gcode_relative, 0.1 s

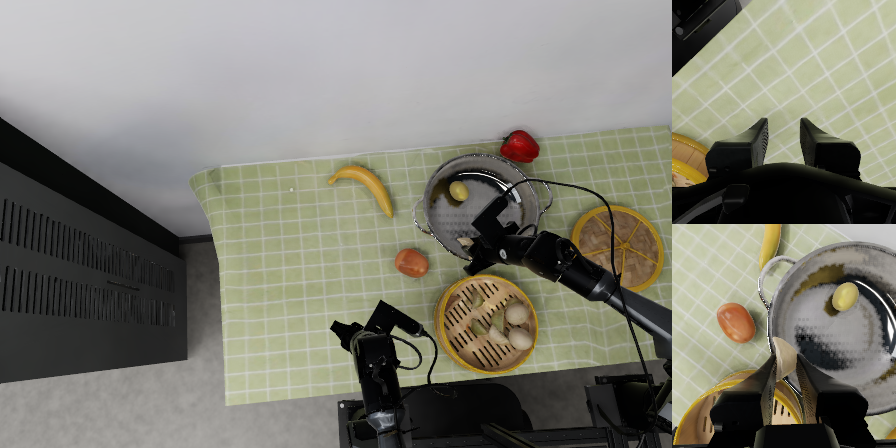R 356 39 123, 28 25 -93, 62 -78 -2, 22. L 175 299 131, 9 1 -100, 59 80 6, 29. Camera 179 356 1058, 26 -3 -97, -9 -100 0

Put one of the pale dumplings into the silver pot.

T1 G91 G1 X14.6 Y-1.4 Z-1.1 A0.9 B-1.3 C-0.6 S11.3
T2 G91 G1 X0.0 Y0.0 Z0.0 A0.0 B0.0 C0.0 S30.1
